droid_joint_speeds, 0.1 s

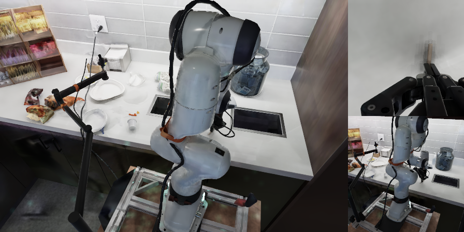R joints -12 6 5 -158 -2 165 19, 390 -42 19, 1 0 -100, 40 92 0, 4. Camera -397 -75 877, 68 21 -71, 29 -96 0

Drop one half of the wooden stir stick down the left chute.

[0.21, -0.13, 0.08, 0.16, -0.03, -0.29, -0.17, 1.00]
